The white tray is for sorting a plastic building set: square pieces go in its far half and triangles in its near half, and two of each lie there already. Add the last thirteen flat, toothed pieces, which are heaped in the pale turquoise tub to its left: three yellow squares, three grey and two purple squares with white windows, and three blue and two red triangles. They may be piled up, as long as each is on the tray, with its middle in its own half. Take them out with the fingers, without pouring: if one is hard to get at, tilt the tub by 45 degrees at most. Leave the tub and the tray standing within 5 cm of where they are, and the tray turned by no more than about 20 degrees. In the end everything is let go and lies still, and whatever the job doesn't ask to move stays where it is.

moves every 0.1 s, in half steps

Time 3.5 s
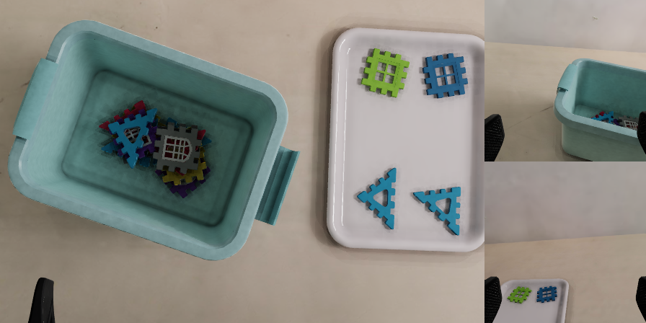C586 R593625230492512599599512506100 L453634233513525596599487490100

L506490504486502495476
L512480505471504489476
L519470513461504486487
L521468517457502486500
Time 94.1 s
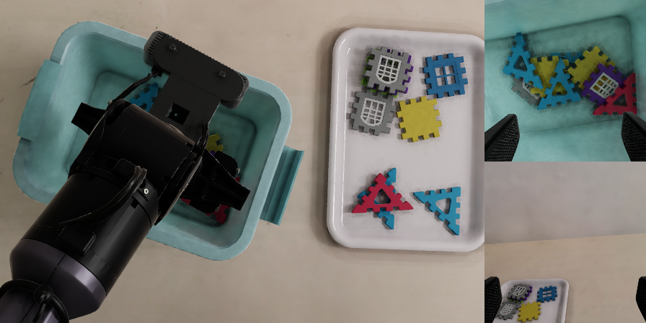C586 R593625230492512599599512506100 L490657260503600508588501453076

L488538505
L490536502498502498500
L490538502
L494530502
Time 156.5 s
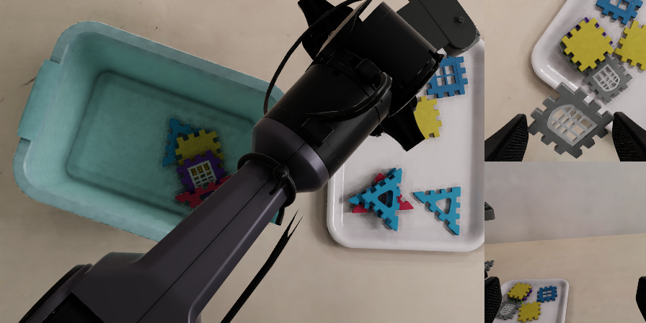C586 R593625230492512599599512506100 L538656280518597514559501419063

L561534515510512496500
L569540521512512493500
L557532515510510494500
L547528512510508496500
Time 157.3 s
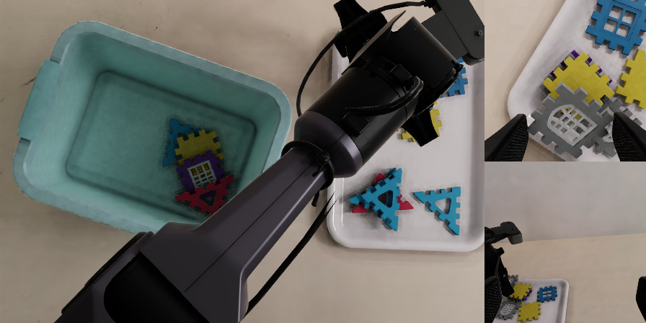C586 R593625230492512599599512506100 L548670284520597517553504416063

L530504507506504494500
L528502505506504494500
L526502505506504494500
L526502503506504496500
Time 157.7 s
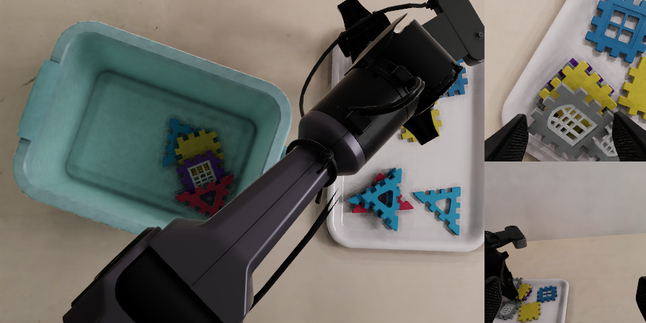C586 R593625230492512599599512506100 L550673284520596517553504415063

L528502503506504496500
L524496501506504496500
L520490499504504496500
L516488499504502494500
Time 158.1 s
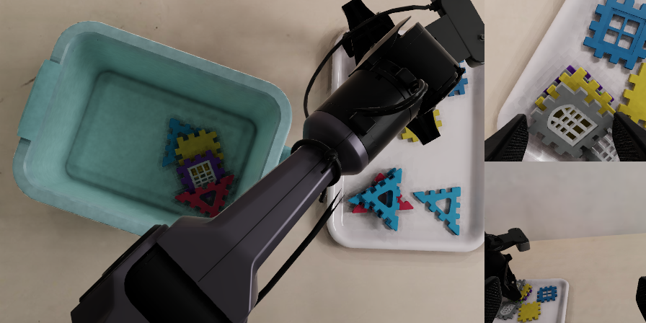C586 R593625230492512599599512506100 L551674285520596518552505415063

L516488499504502494500
L516488499504502496500
L514488499504502496500
L514488499
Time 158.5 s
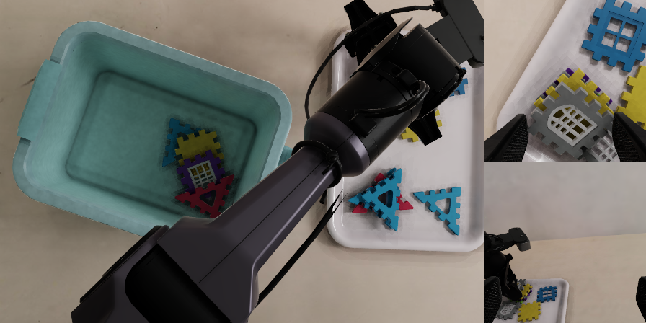C586 R593625230492512599599512506100 L552674285521596518552505415063

L510490500
L506492502
L504492502
L502494502
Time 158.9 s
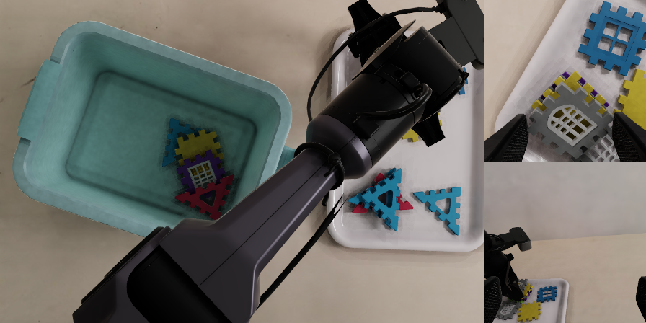C586 R593625230492512599599512506100 L552674285522596519551505414063

L502494502
L502494502
L500496502
L500498500
hold
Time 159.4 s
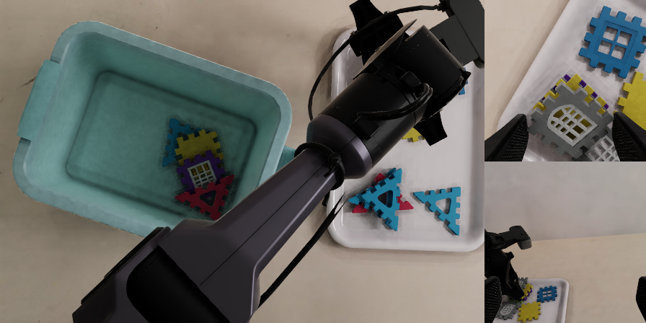C586 R593625230492512599599512506100 L553673285523595520551505414063

hold
hold
L498502498500500500514
L498502498500500500514
L498502498500500500509
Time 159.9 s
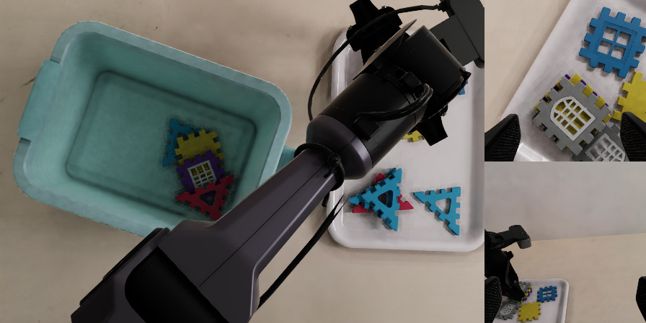C586 R593625230492512599599512506100 L553672285523595520551505414075

hold
L500504500
hold
L481464481498494502500
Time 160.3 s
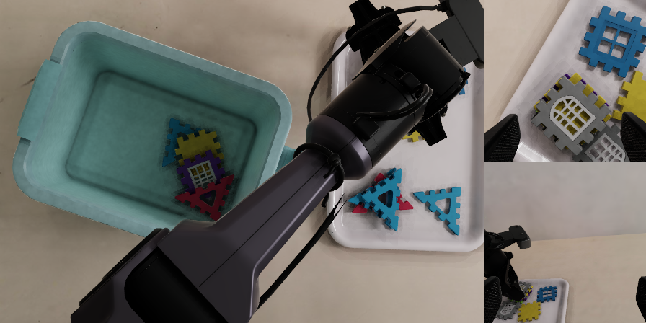C586 R593625230492512599599512506100 L552672284522595519551505414075

L462426462496488504500
L445400442496478506500
L435392433494470506500
L422406421492464508500
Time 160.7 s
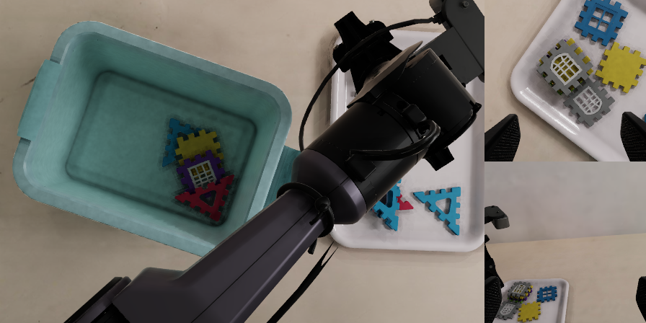C586 R593625230492512599599512506100 L545656276519596521560505420075

L416420418490462510500
L421440423490464508500
L427454429492466508500
L431464435494468506500
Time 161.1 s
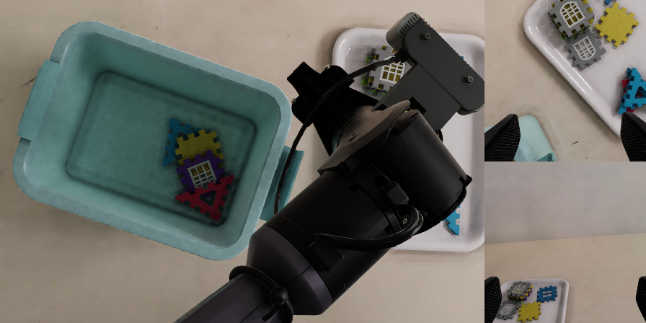C586 R593625230492512599599512506100 L534644264513597521574505433075

L450480454494478506500
L450486454494478506500
L444490448494474506500
L437490443494472506500
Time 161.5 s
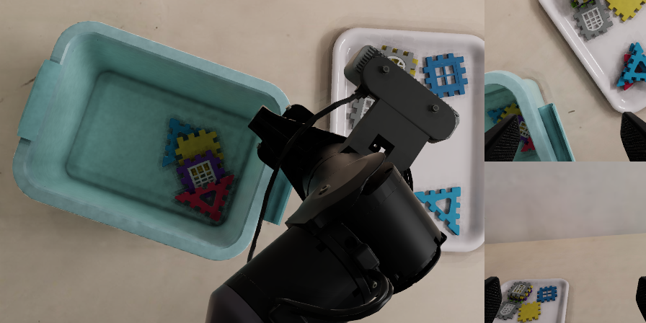C586 R593625230492512599599512506100 L526641256509598520582504442075

L435496439496470506500
L433502439496470508500
L439514445496474508500
L448520454498478506500
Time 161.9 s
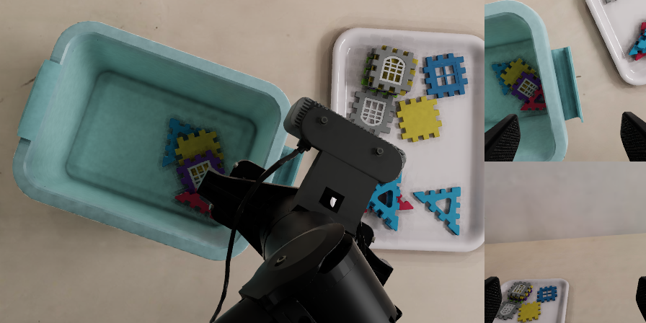C586 R593625230492512599599512506100 L517640246503598519589506454075

L456526462498482504500
L465530468500486502500
L471536473500490502500
L475540477500492502500
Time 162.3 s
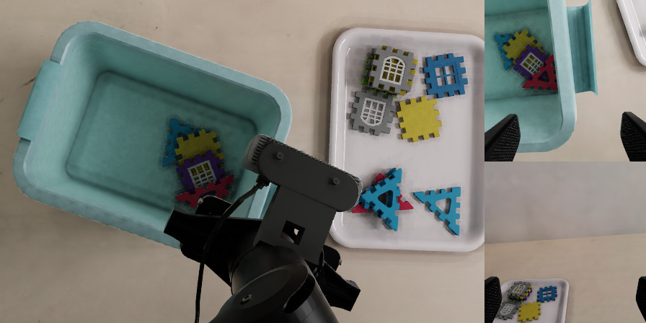C586 R593625230492512599599512506100 L511645240500598519592507461075

L483530487
L490528496
L496526504
L498528506
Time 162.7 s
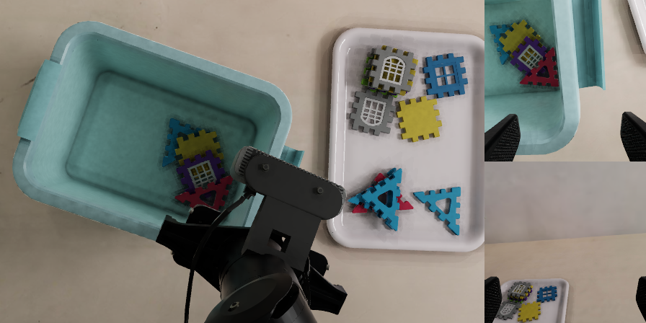C586 R593625230492512599599512506100 L509649239501598519592507462075

L496524506
L494524506
L494526508
L494528508
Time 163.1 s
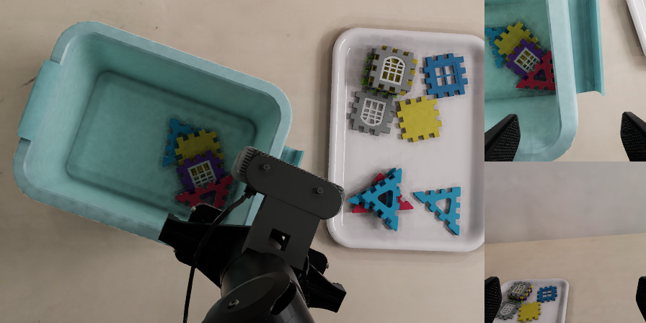C586 R593625230492512599599512506100 L510651239502598520592506461075

L492528508
L492526508
L492520508
L492516506
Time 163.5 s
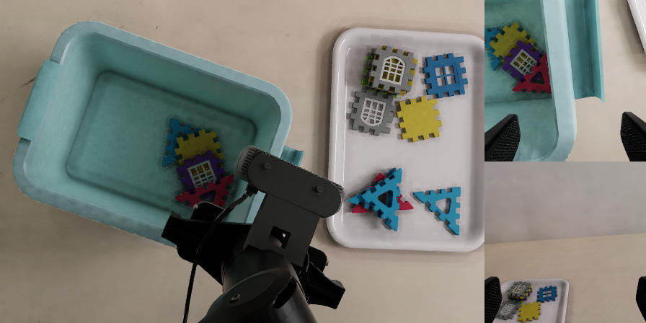C586 R593625230492512599599512506100 L510654240502598520592506461075

L490514506
L490512504
L490512504
L490512504
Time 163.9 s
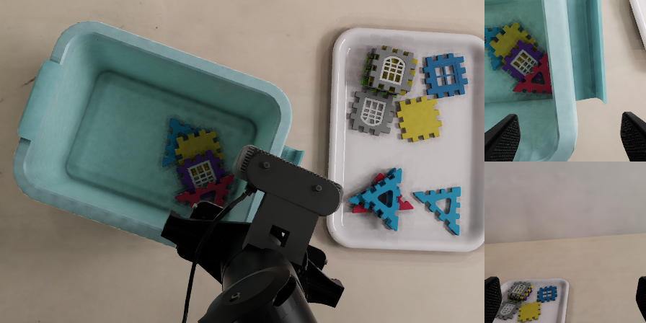C586 R593625230492512599599512506100 L510654240501598520592507461075

L492508504
L494506502
hold
hold
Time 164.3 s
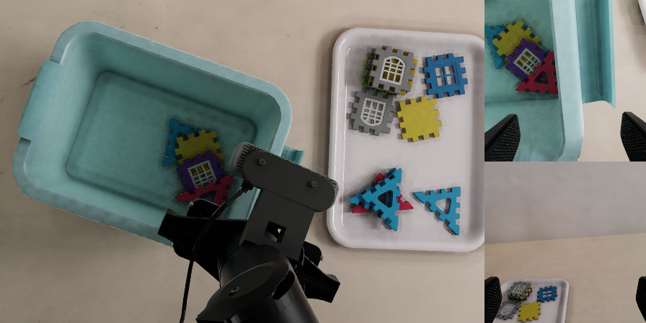C586 R593625230492512599599512506100 L509655240500598519592508462075

hold
hold
L500500500500500500460
L502500500500500500460
L500500500500500500460
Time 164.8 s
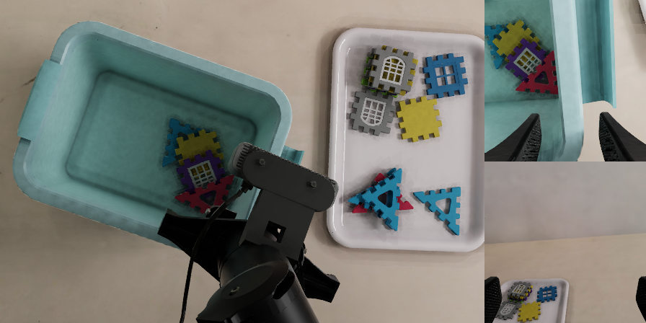C586 R593625230492512599599512506100 L509655240500598519592508462036

L500500500500500500460
L500498500500500500470
L500498500500500500484
L500500500500502500484
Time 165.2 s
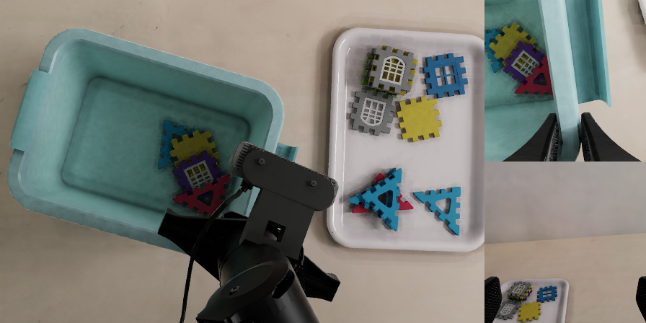C586 R593625230492512599599512506100 L509655240500598519592508463016

L500500500500502500484
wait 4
L492482502496502492490
L484464507491500484490
L467438515485500471490
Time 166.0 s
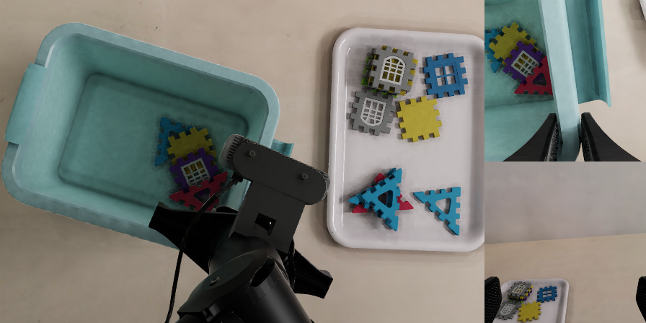C586 R593625230492512599599512506100 L507653242504598517592503462016

L459416518480500459490
L449408520476502453490
L445410520474504453490
L484458501489502478490
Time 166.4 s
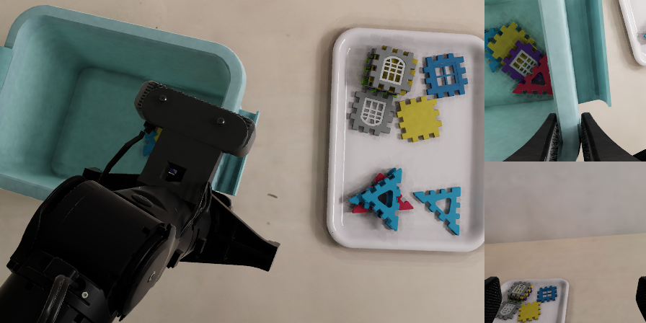C586 R593625230492512599599512506100 L498640247526596506590478463016

L523508481502502504490
L543532472509500518490
L543542478513498521490
L537542486513496521490
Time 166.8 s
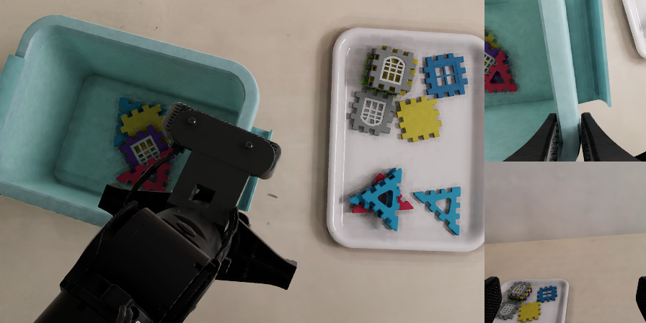C586 R593625230492512599599512506100 L502645243517598509591488461016

L534538490513496519490
L530534493511496516490
L522524495509496512490
L518518495508498508490
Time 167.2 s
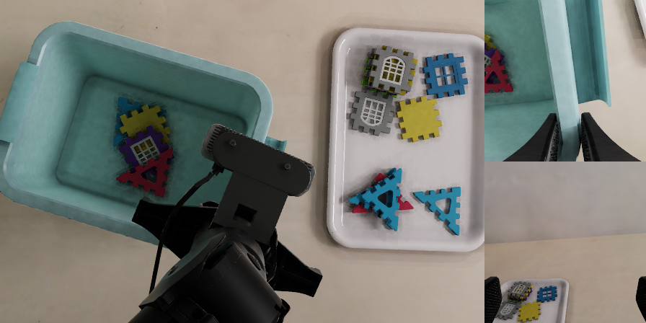C586 R593625230492512599599512506100 L506651241507599514592499461016

L516516495508498508490
L516514497506498506490
L514514497506498506490
L514512499506498506490
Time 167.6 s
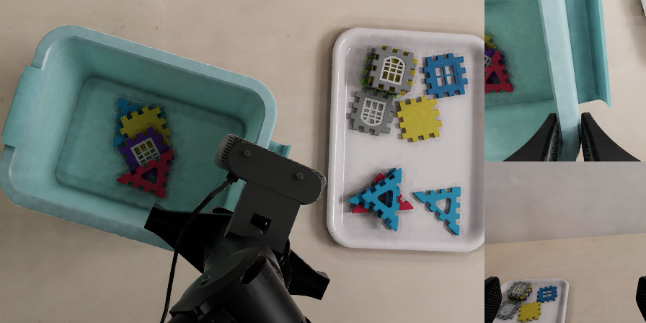C586 R593625230492512599599512506100 L507654241502599516592505462016

L516512497506498506490
L514508499506498504490
L512502501
L510500502
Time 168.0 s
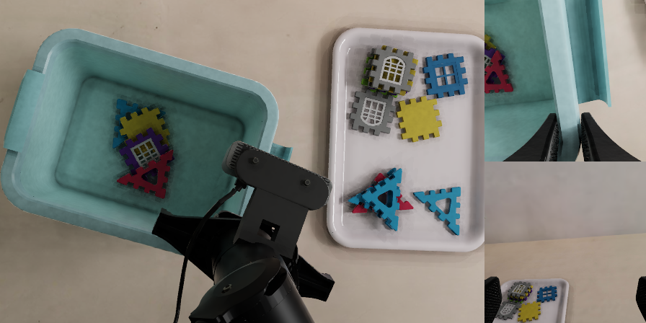C586 R593625230492512599599512506100 L508655240499598519592508463016

L508500502
L508500502
L508500502
L506500502
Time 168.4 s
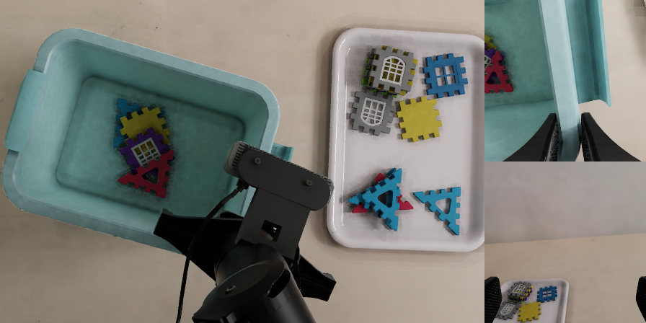C586 R593625230492512599599512506100 L508655240499598519592508463016

L506500502
L504500500
L504500500
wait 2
L502500500500500498540
L502500500500500498540
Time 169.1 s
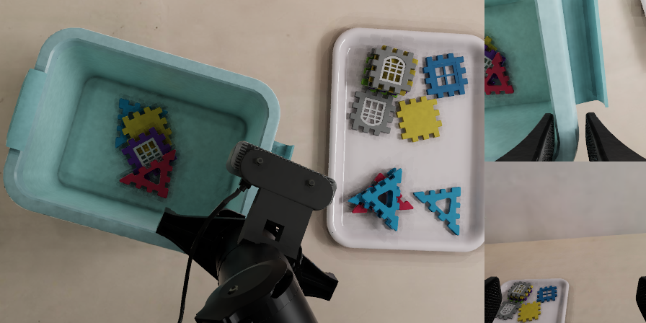C586 R593625230492512599599512506100 L509655241500598520592508462033

L502500500498500500540
L496498496498500502533
L496498496498500502518
L494498496498500502508
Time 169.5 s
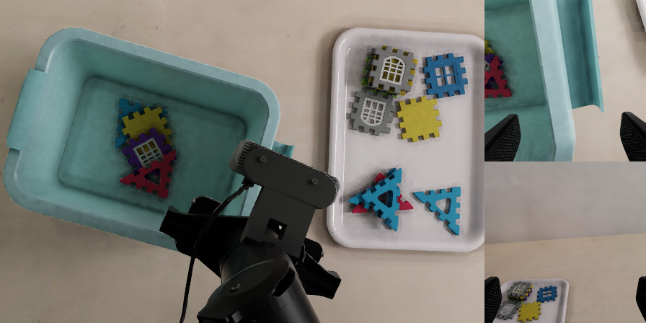C586 R593625230492512599599512506100 L510656241500598520592507462075

L494498496
L496498498
L496498498
L498474494
L497452488
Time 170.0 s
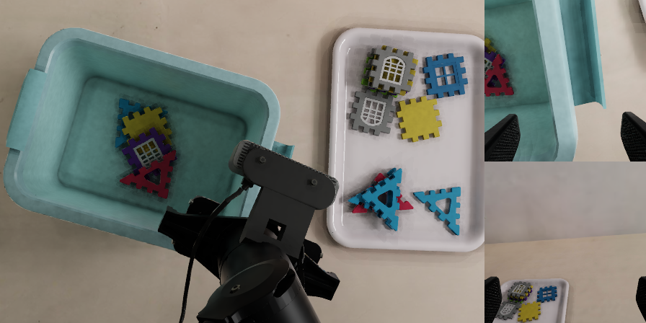C586 R593625230492512599599512506100 L509654241499598520592508462075

L474442495498498496500
L450446504494496494500
L431454513492494494500
L421480526488492495500
